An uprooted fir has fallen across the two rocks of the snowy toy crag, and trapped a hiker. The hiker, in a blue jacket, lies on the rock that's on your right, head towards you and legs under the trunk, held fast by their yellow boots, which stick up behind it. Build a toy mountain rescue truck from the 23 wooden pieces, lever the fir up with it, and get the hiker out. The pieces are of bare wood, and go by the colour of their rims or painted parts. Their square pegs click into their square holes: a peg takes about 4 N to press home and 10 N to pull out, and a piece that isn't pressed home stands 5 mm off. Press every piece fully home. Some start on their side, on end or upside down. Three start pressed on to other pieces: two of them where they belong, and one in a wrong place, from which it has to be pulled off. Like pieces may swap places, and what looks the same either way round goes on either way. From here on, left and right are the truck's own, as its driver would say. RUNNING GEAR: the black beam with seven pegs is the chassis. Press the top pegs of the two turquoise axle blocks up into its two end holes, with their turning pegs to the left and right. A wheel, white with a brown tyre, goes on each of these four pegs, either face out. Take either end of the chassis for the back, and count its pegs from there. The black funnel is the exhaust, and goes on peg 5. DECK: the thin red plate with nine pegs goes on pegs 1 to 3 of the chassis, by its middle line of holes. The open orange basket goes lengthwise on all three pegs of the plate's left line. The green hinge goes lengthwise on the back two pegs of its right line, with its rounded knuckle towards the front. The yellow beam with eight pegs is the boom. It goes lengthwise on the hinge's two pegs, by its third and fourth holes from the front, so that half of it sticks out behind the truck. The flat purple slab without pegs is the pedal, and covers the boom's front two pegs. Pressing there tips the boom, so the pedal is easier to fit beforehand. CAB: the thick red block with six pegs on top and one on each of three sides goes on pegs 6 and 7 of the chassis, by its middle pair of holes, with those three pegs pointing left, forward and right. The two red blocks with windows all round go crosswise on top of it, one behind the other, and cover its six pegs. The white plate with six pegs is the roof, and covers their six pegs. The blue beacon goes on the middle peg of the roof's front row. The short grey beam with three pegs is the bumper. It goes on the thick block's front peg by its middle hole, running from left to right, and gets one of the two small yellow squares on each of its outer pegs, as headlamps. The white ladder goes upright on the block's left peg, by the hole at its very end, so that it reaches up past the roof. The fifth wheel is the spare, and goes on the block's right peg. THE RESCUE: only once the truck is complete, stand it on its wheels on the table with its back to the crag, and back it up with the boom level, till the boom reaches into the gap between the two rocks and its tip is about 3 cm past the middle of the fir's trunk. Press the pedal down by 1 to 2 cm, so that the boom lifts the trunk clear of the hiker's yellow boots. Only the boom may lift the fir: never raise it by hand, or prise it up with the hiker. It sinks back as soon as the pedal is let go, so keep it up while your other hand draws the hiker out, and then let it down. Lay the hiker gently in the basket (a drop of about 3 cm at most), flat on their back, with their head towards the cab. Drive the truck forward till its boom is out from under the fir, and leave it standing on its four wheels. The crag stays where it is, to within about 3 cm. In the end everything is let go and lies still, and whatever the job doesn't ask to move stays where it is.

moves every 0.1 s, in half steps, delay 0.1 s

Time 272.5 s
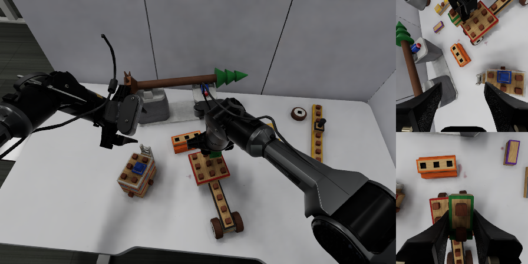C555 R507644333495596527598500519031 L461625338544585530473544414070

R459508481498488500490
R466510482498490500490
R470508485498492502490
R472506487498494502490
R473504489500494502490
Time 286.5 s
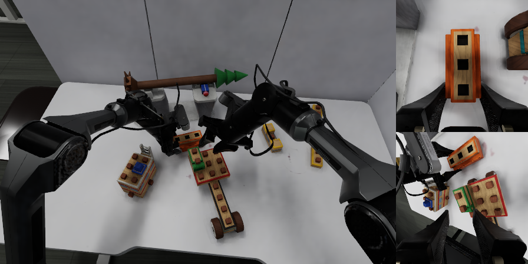C555 R504635329447585506584553487037 L481671353537593510526500403052

hold
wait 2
L498484498498496498490
L496470500498492496490
L498462496493484493490
L497460492489476489490
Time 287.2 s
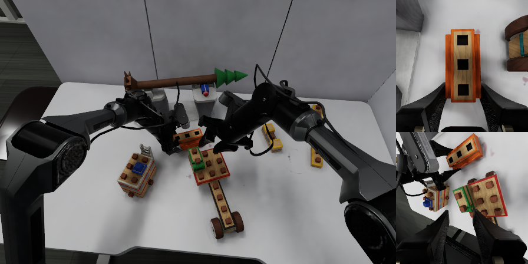C555 R504635329447585506584553487037 L482668354538592512529501404052

L499458488484468484490
L496458484480464482490
L494458483478460481490
L494456483477460479490
L496454482475460479490
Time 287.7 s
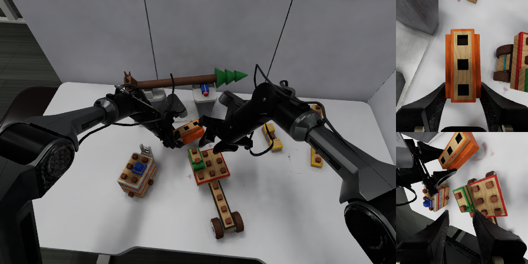C555 R504635329447585506584553487037 L483660352544589512547488413052

L496452482475460479490
L496452482475458477490
L496454482475460477490
L496454482475460477490
L496454482473462477490
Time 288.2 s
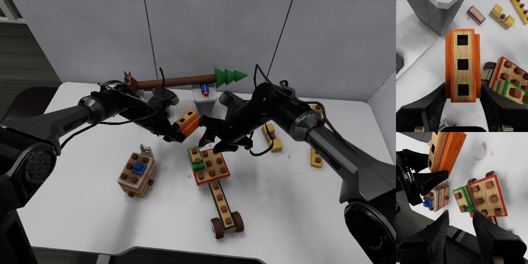C555 R504635329447585506583553487037 L483651350554583514566468432052

L498452482473462475490
L498452482473462475490
L498452482473464475490
L496450482473464475490
R501480492499504506534 L496450482473464473490
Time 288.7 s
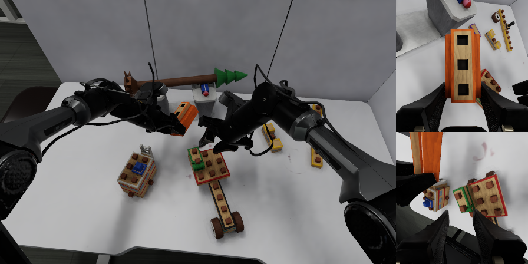C555 R504635329447585506583553487037 L483641347563576517574448458052

R504460485497508512534 L496450482473466473490
R507436475494512521520 L496454482473470475490
R513422470493514527500 L496458484475472477490
R513428470493512525500 L496466486478478481490
R508428469491512527500 L496466484477478479490
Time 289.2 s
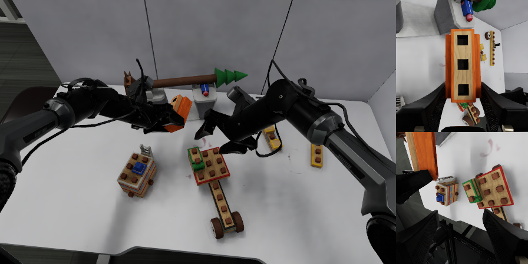C555 R505624325438578509576562481070 L483632345570568521571431485052

R506424469490514531500 L494462485477476477490
R505438473489512527500 L494466487480480480490
R500436480489514529500 L494462487479480478490
R496432486486514536500 L496458482475476475490
R492432497485516540500 L494452481472474471490
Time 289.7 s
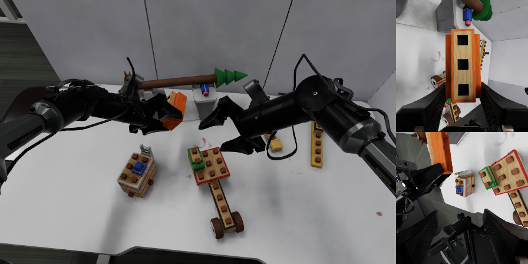C555 R505610321424564512559575471070 L483625343576561524561421506052

R491432505483518542500 L494448481470474469490
R486442518481518543500 L494448481470474469490
R483448526479516541500 L494448481468474468490
R474464539477514541500 L494448481470476467490
R470482550472512540500 L492448481470476467490
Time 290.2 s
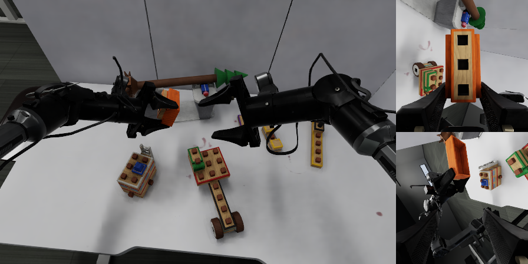C555 R502597323411542517531584456070 L482615340582550529541414532052

R461504565468512538500 L491448479470478465490
R458516569468512534500 L491450479470480467490
R468516554477508525500 L494464485479486476490
R464514536486504516500 L494472487484490480490
R458510523491500509500 L495476489486492484490
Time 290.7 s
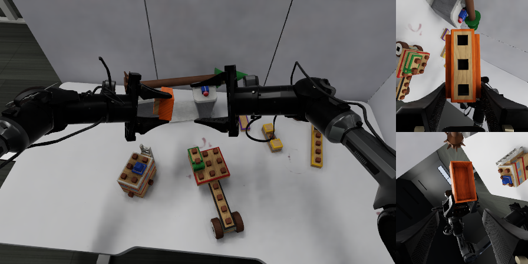C555 R495600335405524520507578438070 L481605337586538535516416552052

R456508519495500507500 L495478489486494484490
R462510517495500507500 L495480491488496485490
R470508516495502505500 L495484491490496487490
R475508513496500504500 L497486490493498491490
R483504510 L497490492495498493490
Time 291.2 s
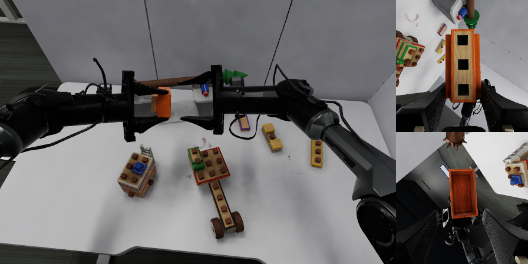C555 R489601338404522519504576436070 L480602336587534537507419558052

R491502507 L497488492493498491490
R495502505 L495484491491496489490
R496502504 L495482489488496487490
R496502502 L495480489488496485490
R496502502 L495484491493498489490
